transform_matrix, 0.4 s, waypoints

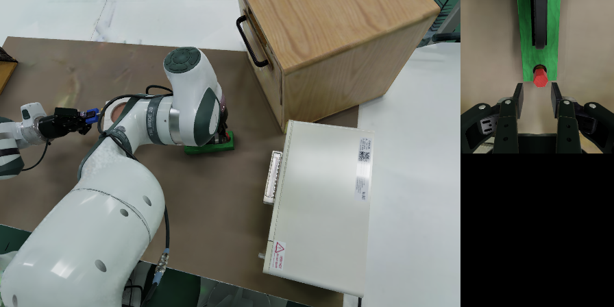R 581 -343 102, 2 -1 -100, 97 23 2, 36. L 560 80 145, 39 -92 0, 8 3 100, 15. Camera 296 -560 810, 29 24 -93, 21 -96 -18
right matrix: -0.232 0.972 0.025 0.581 0.972 0.233 -0.014 -0.343 -0.019 0.021 -1.000 0.102; gripper: 0.036
left matrix: 0.919 0.082 0.385 0.560 0.384 0.032 -0.923 0.080 -0.088 0.996 -0.002 0.145; gripper: 0.015

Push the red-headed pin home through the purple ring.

right matrix: -0.255 0.967 -0.004 0.585 0.967 0.255 0.005 -0.339 0.006 -0.002 -1.000 0.059
left matrix: 0.926 0.010 0.376 0.560 0.376 0.027 -0.926 0.080 -0.020 1.000 0.021 0.145; gripper: 0.000
